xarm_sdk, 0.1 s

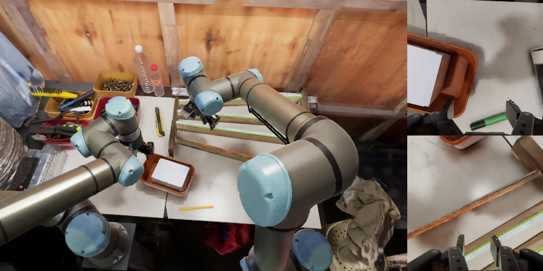R 464 -8 161, -1 -20 -98, 66 74 -16, 38. L 314 263 133, 1 5 -100, 1 100 5, 72. Camera -120 -18 1007, 53 3 -85, 6 -100 1
right.set_servo_cartesian([464.5, -7.8, 160.8, -170.7, 7.3, 139.6])
right.set_gripper_position(368)
left.set_servo_cartesian([314.1, 263.3, 133.1, 177.3, 0.8, 179.6])
left.set_gripper_position(698)

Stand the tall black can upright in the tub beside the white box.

right.set_servo_cartesian([521.0, -58.8, 171.1, -170.3, 18.9, 129.2])
right.set_gripper_position(372)
left.set_servo_cartesian([340.9, 327.7, 126.2, 174.7, -8.8, 186.7])
